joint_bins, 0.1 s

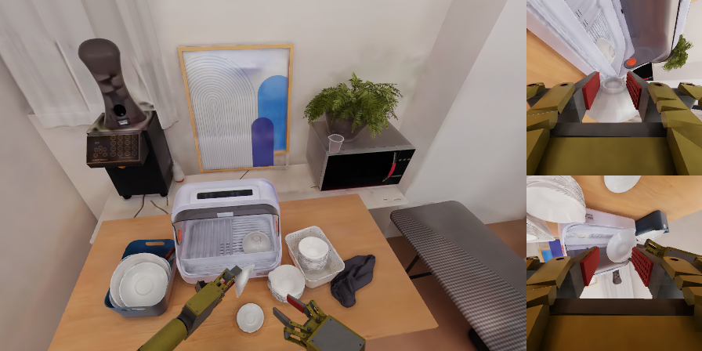R joints -134 93 -131 121 15 -18 -37, 333 -58 189, 67 69 -29, -67 72 16, 46. L joints -63 -86 147 -111 57 38 -118, 420 86 180, 77 -43 -47, 28 -43 86, 39. Torso joints 364. Base. Camera 58 0 887, 76 0 -66, 0 -100 0

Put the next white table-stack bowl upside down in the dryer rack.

135 116 117 130 83 123 173 146 127 123 129 132 135 134 142 97 128 128 128 127
